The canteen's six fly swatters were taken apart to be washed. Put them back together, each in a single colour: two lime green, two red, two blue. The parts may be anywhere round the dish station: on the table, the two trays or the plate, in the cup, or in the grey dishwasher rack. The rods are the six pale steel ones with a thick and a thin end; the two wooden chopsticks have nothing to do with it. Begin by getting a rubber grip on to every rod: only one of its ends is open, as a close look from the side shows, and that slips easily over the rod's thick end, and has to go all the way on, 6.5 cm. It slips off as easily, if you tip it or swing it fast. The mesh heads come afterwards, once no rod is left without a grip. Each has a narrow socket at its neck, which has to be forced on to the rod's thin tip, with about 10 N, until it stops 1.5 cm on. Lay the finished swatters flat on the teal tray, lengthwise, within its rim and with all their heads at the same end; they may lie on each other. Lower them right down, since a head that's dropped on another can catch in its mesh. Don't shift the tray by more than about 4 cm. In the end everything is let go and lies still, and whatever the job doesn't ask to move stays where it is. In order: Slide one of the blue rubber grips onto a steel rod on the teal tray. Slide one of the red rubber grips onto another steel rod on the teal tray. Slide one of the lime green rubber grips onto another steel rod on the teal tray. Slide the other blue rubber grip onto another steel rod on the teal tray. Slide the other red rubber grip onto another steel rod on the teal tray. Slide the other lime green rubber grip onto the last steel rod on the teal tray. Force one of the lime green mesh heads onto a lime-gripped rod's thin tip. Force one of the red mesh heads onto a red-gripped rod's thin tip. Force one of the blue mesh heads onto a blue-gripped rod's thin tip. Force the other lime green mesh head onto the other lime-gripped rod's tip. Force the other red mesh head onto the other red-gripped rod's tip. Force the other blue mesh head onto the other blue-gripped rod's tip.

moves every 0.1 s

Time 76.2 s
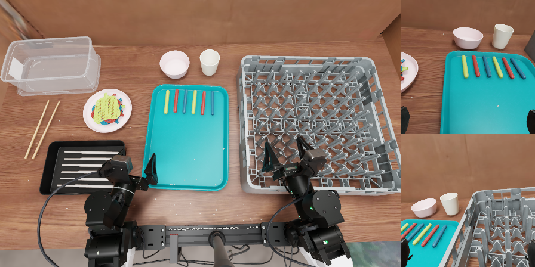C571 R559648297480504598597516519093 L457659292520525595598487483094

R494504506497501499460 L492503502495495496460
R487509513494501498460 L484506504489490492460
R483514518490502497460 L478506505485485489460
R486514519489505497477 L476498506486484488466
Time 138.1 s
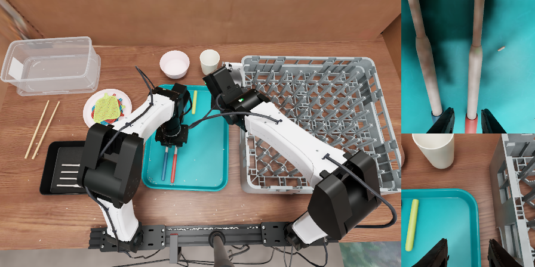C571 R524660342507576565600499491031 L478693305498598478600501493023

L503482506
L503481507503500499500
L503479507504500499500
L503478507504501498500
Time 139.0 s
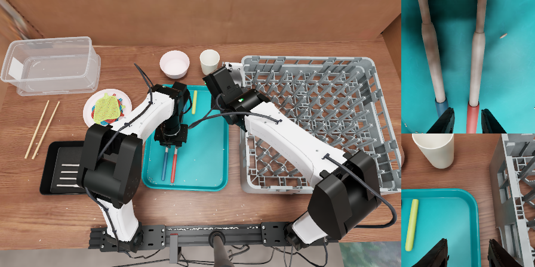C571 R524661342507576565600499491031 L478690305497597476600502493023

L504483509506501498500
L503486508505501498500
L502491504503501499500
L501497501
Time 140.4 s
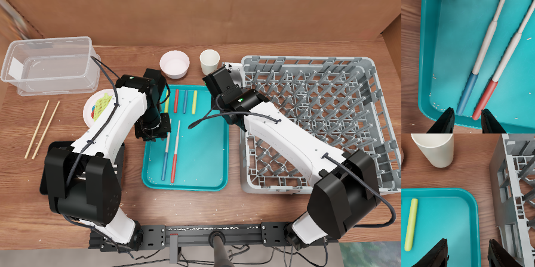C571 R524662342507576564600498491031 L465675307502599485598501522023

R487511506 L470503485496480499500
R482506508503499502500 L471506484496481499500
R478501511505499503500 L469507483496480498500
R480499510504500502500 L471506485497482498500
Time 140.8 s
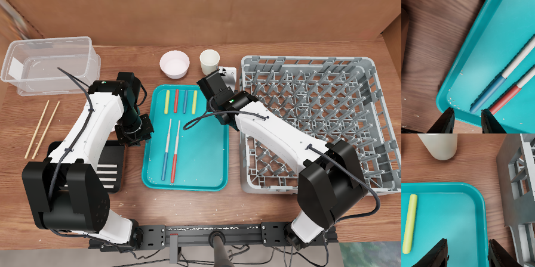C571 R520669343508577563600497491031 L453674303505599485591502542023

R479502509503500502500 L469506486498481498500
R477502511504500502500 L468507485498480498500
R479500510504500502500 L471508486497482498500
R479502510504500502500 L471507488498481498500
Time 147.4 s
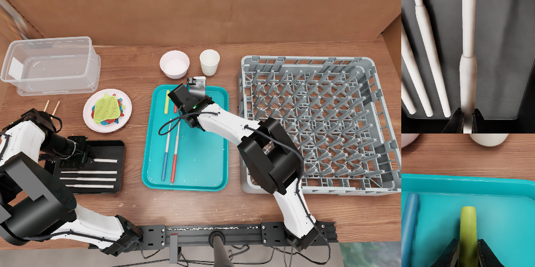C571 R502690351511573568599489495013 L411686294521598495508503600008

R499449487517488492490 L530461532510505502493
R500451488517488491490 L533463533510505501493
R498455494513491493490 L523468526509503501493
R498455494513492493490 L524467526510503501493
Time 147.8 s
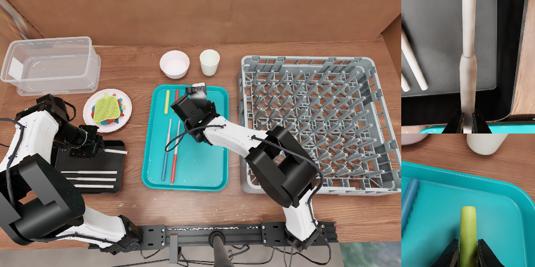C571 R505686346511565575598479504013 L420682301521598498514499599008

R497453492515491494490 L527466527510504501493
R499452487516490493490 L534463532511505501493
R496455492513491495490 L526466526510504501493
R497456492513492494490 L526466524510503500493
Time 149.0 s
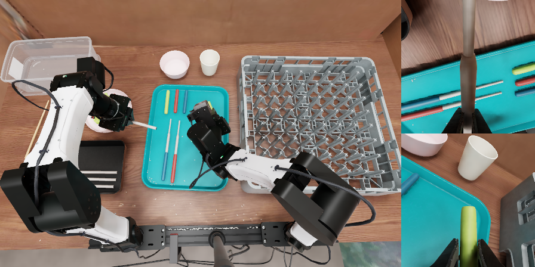C571 R512674332504540592587453517013 L447667320523597509529485594008

R498461489513491493490 L531475521506504498493
R499460485514490492490 L539472525507506498493
R497463489512492494490 L530475519506504498493
R496465490512492493490 L530475518505504497493
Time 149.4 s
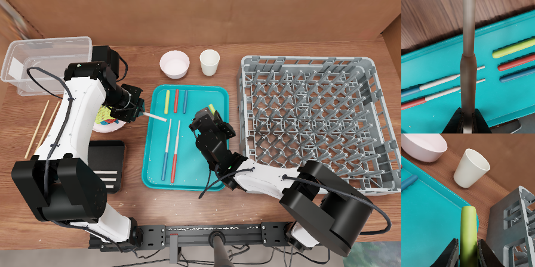C571 R514669328499531595581444519013 L456664326524596511534481592008

R496464490513491493490 L532474520505504497493
R497463487514490492490 L540471524507506497493
R495466491511492494490 L532474517506505498493
R492468493511491493490 L532474515506505497493
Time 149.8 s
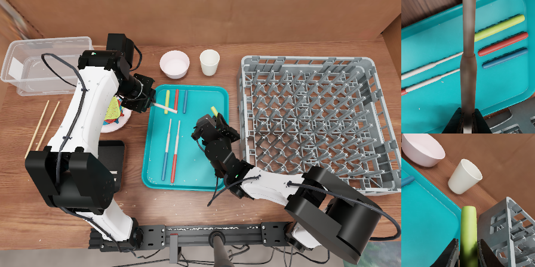C571 R516666324495523597574435519013 L465660333526596513538477590008

R490467494512490494490 L532474516506505497493
R489467494512489494490 L535474517506506497493
R488469494511490494490 L534475513505506497493
R486469497511490495490 L529478507505505498493
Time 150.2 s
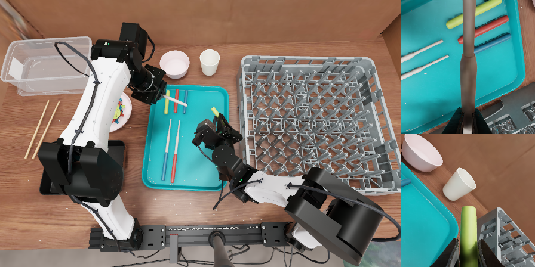C571 R516663323491516598567428518013 L473656338527595515542474587008

R485470499510490496490 L526480503505504498493
R484472500509491496490 L523481501505504498493
R485474500508492497490 L520481501505504498493
R487475501508493498490 L517481501505503498493
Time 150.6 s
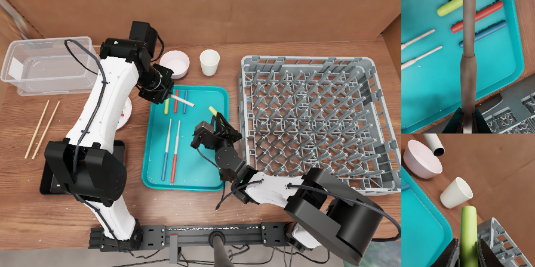C571 R515660323487512598561423518013 L478656337528595515545473585008

R488477501508493499490 L516481502505503498493
R488478501507493500490 L517481502506503498493
R488481501507493499490 L517481503506503498493
R489482501506494499490 L516481502506503498493
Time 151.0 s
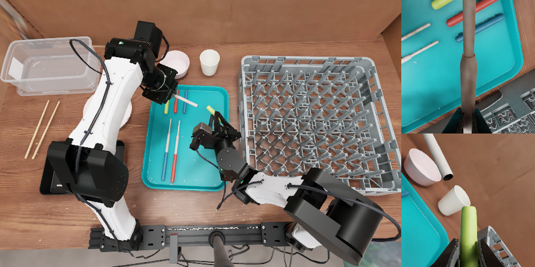C571 R513658322483508598559421517013 L481655337529595515546473584008

R490484502505495500490 L512482502505502498493
R491486502504496501490 L509482503505502498493
R492486502504497502490 L508482503505502498493
R493486502504497502490 L508482503505502498493
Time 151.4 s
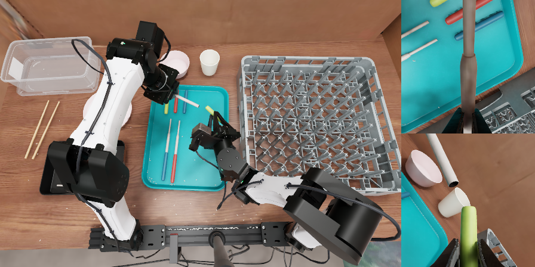C571 R512657322481508598557420517013 L482655337529594515547472584008

R493485502504497502490 L508482503505502498493
R494487502503497502490 L507485501504502498493
R495488502503498502490 L505489499503501499493
R496488502503499503490 L503492499
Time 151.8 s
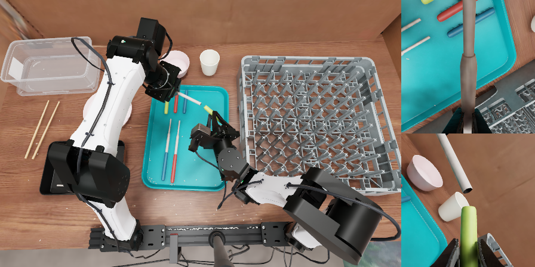C571 R511657322479506598557420518013 L484653338530594517547469583008

R497490502502500502490 L501492499
R498491502 L500492499
R499493502 L500493499
R500495501 L500494499
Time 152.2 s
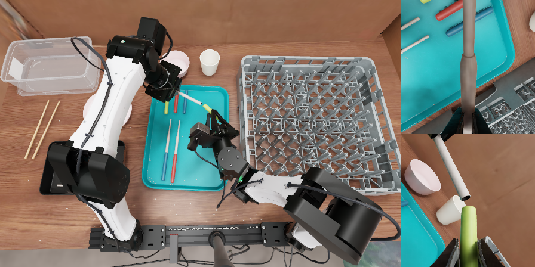C571 R511655323479505598558420517013 L484652338531593518547469582008

R500497500 L500495499
R501497500 L500498500
R501497500
hold
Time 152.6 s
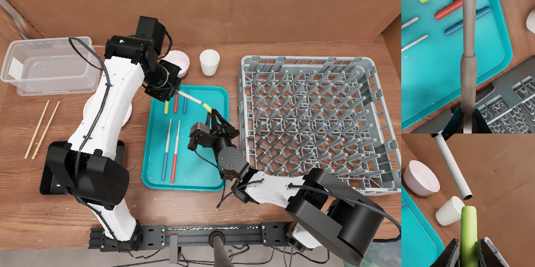C571 R511654323479505598558420516013 L484651338531593519547468582008

hold
hold
hold
L505501498500502500493
L511501496499504500493
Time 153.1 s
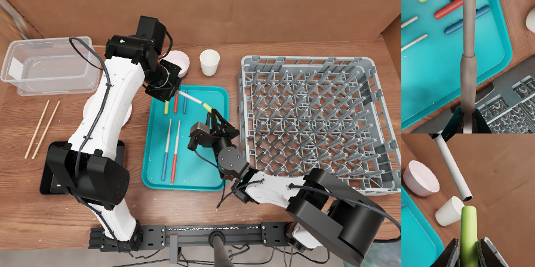C571 R511654323479504598558420516013 L485650337531593519548467582008

L512501496499504500493
L509502497
L505505497
L505506495
R499495500503500499490 L503505499499501500493
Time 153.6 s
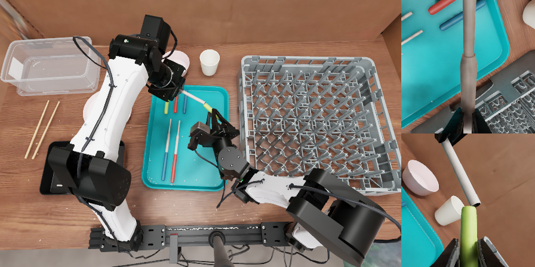C571 R511654323479504598558420516013 L487649337531593520549466580008

R499488501506499497490 L502504502500501499493
R499489501506499497490 L502504501
R498494500504499497490 L502505500
R497495499504499494490 L500506498498499500493
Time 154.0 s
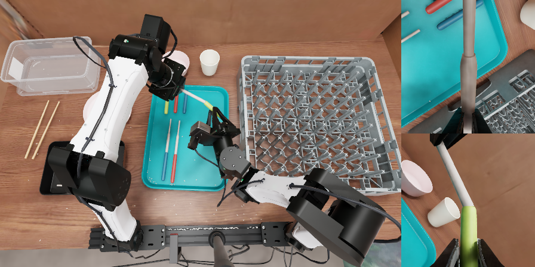C571 R512652323480501598555418512013 L487649338532592521549465580008

R496494499505498490490 L499507496496498500493
R496493499506498487490 L498508494495497500493
R496492499507498485490 L497509493494496500493
R495493498507498484490 L497509492494496500493
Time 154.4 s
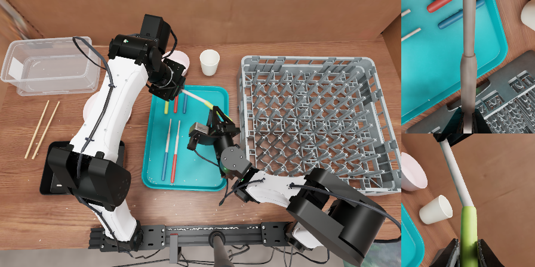C571 R512651324481500598544411508013 L487649338532592520547466582008

R495493498507498483490 L498509492494496500493
R495494498506498483490 L498510492494497501493
R495495498506498483490 L498510491493497501493
R495495498506498483490 L499510492494498501493
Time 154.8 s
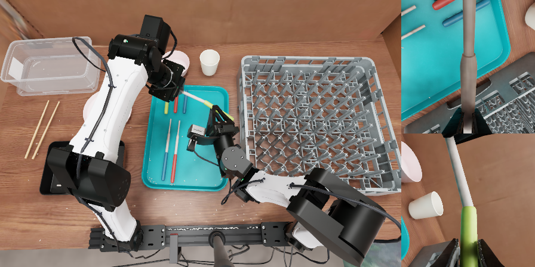C571 R512649324480498598529404504013 L487649336532593519544468584008

R495496498506498483490 L500509494495499501493
R495497498505498484490 L501509494496500501493
R495497498505498484490 L501509494496500501493
R496498498505498480490 L503509493496501501493
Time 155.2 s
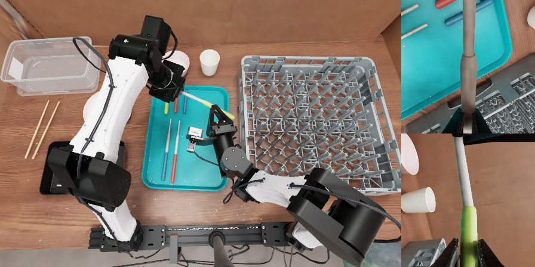C571 R511649324480497598513401500013 L487649336531593518544469584008

R496499498506498476490 L505509493496502501493
R495500497504498481490 L507508492496502500493
R495502497502497487490 L508508492496502499493
R495503497501497493490 L508508492495501498493
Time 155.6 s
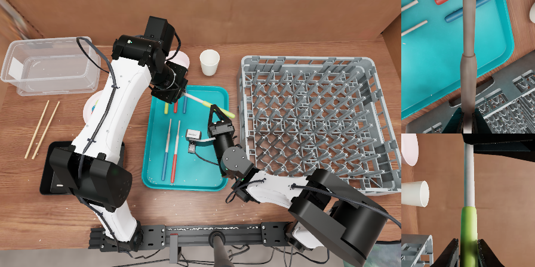C571 R511648323479497598498400496013 L489649335531593517545469584008

R495503498500497495490 L508508492495501498493
R496504498500497497490 L506508493495501498493
R496504498500498497490 L505508493495501498493
R496504498500498498490 L504508494496501498493
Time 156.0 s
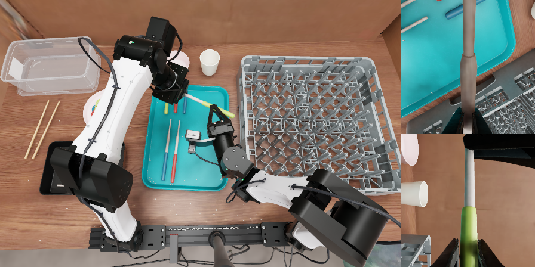C571 R511648323478496597496400495013 L490649334531593517545470584008

R496504498500498498490 L504507495496501498493
R497504498 L504508494496501498493
R497504498 L504508494496501498493
R498505499 L503508495496500499493
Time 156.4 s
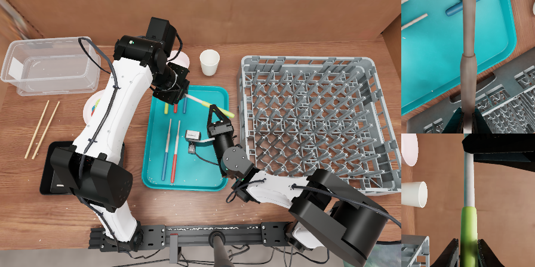C571 R511648323477496597495400495013 L490649334533593515545470584008

R499505499 L502507496497500500493
R500505499 L500506498
R500505500 L499506498
R501504500 L499505499
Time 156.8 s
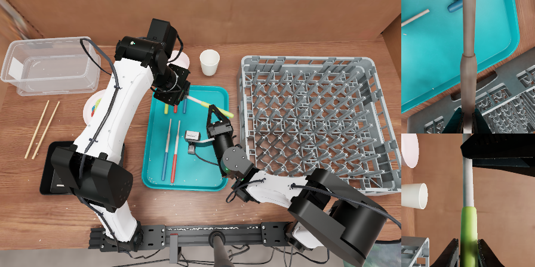C571 R510648323476496597495400495013 L491650333533593514545471585008

R501503500 L499504500
R502502500 L499503500
R502502500 L499502500
R502502500 L499502500
R502502500 L499502501
R502502500 L499502501
R502502500 L499502501
R502502499 L499502501
R501502499 L499502501
L499502501
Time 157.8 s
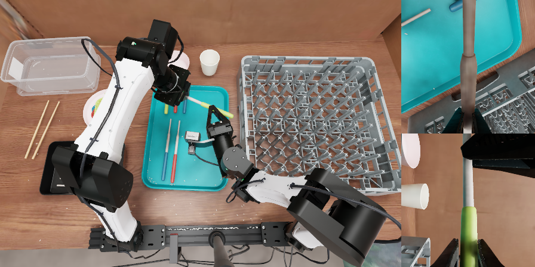C571 R510649323476497597494400495013 L491651333533593513545472585008

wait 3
R500500499 L508500496499501499493
R499499499500500499490 L517500491498502499493
R498499499 L523499488497502498493
R497498498501499498490 L527499486497502497493
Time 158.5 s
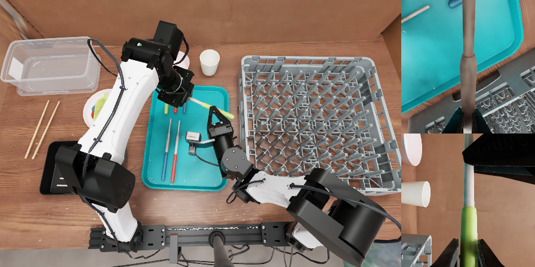C571 R511649323477497597494400496013 L494651332532594513546473584008

R497498499 L522498488497501496493
R496497499 L521498487496501496493
R495497499501498497490 L521498487496501496493
R495497499501498497490 L519498488496501496493
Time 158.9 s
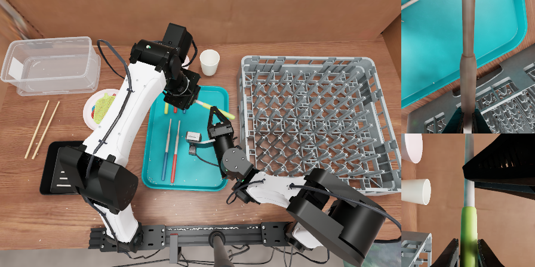C571 R511650323478498598492400496013 L498651330532594512547474584008

R495497499 L519498488496502495493
R495496499 L520497488497502495493
R495496499 L520497488497502495493
R497496499501499499490 L517497489497502496493
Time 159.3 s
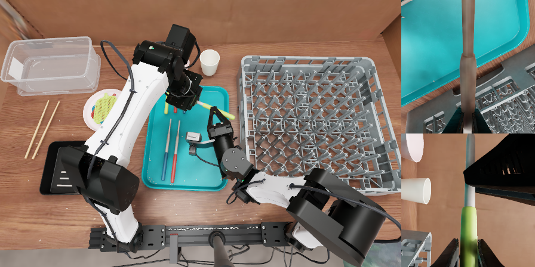C571 R511650323478498598491401496013 L499652329531594511546475585008

R498496500 L514498491497502496493
R499496500501500500490 L512498493498502496493
R501496501501501500490 L510498494499501497493
R501496501 L510498494498501497493
R500496501 L509498493498501497493
R500496501 L510498494498501497493
R500496501 L510498494498501497493
R500496500 L510498494499502497493
R500496501 L510498494499502497493
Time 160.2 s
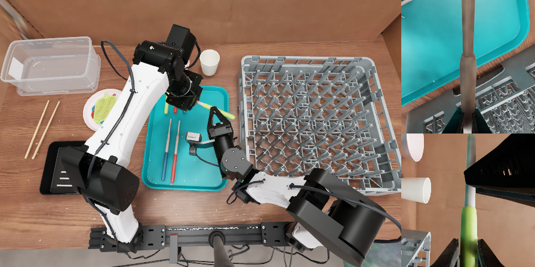C571 R511650323479498598490401496013 L499652329531594511546475585008

R500496501 L510498494498501497493
R500496501 L509498494498501497493
R500496501 L509498495499501497493
R500496501 L508498495499502497493
R499496501 L508498495499502497493
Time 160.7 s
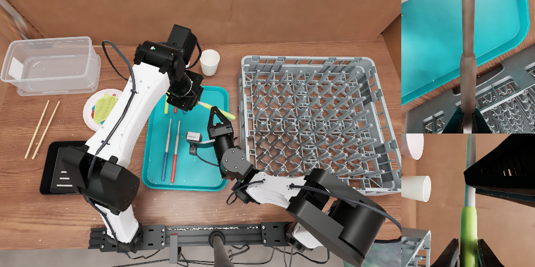C571 R512650323480498598490401496013 L499652329531594511546475585008

R499496500 L506498495499501498493
R499496500 L506498495499501498493
R498496500 L505498496
R498497500 L505498496
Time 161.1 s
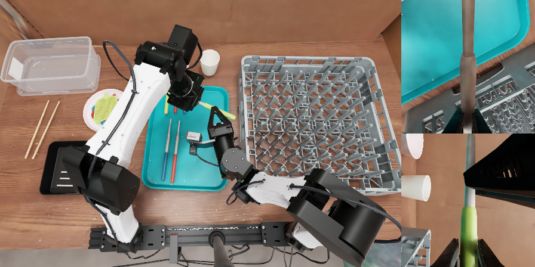C571 R512650323480498598490401496013 L500652329531594511546475585008

R498497500 L505498496
R498497500 L504498496
R498497500 L504498496
R498497500 L504498496
R498497500 L501498498
R498497500 L501498498
R498497500 L501498498
R498497500 L501499498
R498497500 L501498498
R498497500 L501498498
R498497500 L500498498
R498497500 L500498498
R498497500 L500498498
R498497500 L501498498
R498497500500499502519 L501498498
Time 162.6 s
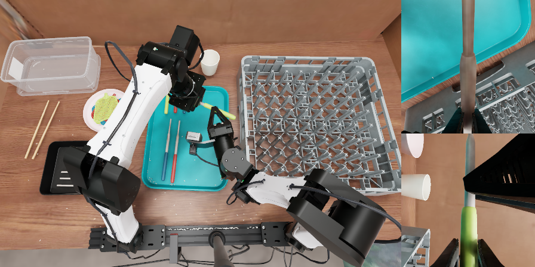C571 R512650323480498598489401496015 L501652328532594510546475585008

R498497500500499501519 L501498498
R498498500500499501514 L500498499
R504502499 L486498510503497502493
R503505487 L482499513503496504493
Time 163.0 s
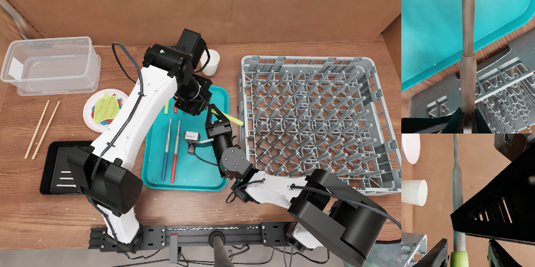C571 R510648323477497597490401494030 L506652324537593505549476584008

R502506474 L484499511503497504493
R509502466497505504500 L486499510503497504493
R520495464495509507500 L490498510504497503493
R533488471492514513500 L494498507503498502493
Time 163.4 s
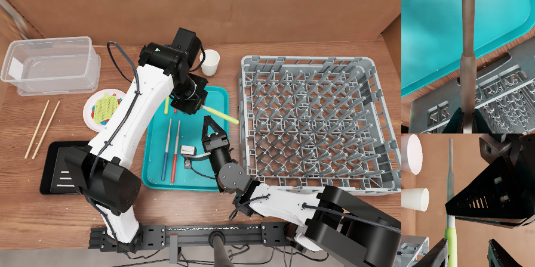C571 R507645311474498597493400496030 L502652325534594506548477585008

R540483476490517517500 L497497505
R536488486492516517500 L499497504
R534491493493517520500 L499504498501508502493
R531496497491517521500 L497511492500515503493
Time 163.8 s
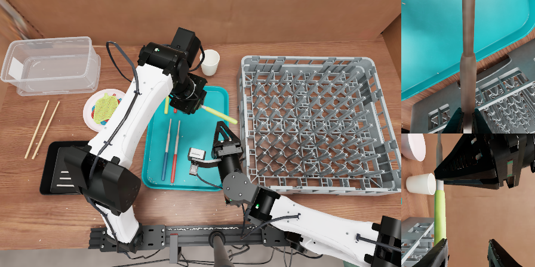C571 R516641306485507599503400507030 L502652326533594507550476583008

R527496503491518525500 L495518487500522505493
R524491510493519531500 L494524482498525506493
R521498517493519531500 L492530478496527507493
R521505521492519530500 L492531476495527508493
